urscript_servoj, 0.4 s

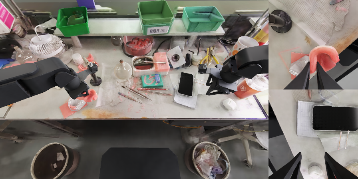R joints -67 61 94 -98 -61 31 55, 475 -281 104, 3 17 -99, 96 -28 -1, 44. L joints 46 -57 -74 111 62 6 -70, 460 241 97, 10 -10 -99, -74 -68 0, 12. Torso joints 36. Base. Camera 218 25 538, 51 2 -86, 1 -100 -2
servoj([-1.1626, 1.0631, 1.6400, -1.7171, -1.0695, 0.5351, 0.9553]) # right
rq_move(142) # right
servoj([0.8093, -0.9996, -1.2933, 1.9399, 1.0791, 0.1047, -1.2235]) # left
rq_move(224) # left
set_torso([0.036])
set_base([0.000, 0.000, 0.0000])

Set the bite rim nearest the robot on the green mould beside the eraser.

servoj([-1.1540, 1.0633, 1.6400, -1.6973, -1.0381, 0.5586, 0.9223]) # right
rq_move(140) # right
servoj([0.8039, -0.8640, -1.2902, 1.9421, 1.0442, 0.2104, -1.3006]) # left
rq_move(237) # left
set_base([0.000, 0.000, 0.0005])
